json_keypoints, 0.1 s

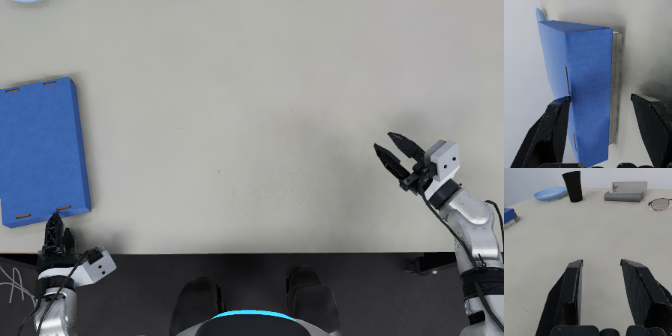R 344 -205 138, 73 67 -16, 65 -75 -15, 30. L 211 343 37, 90 20 -38, -38 -8 -92, 47. Camera 60 6 938, 28 1 -96, 3 -100 0
{"right": {"points": [256.6, -285.3, 156.8, 328.0, -186.8, 142.0, 360.3, -223.9, 134.4]}, "left": {"points": [103.0, 319.0, 83.0, 198.5, 340.6, 5.8, 223.8, 346.0, 68.0]}}

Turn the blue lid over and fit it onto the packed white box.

{"right": {"points": [256.5, -285.1, 156.7, 327.9, -186.6, 141.9, 360.1, -223.7, 134.3]}, "left": {"points": [81.2, 315.0, 108.8, 177.2, 336.3, 32.2, 202.1, 341.5, 94.3]}}
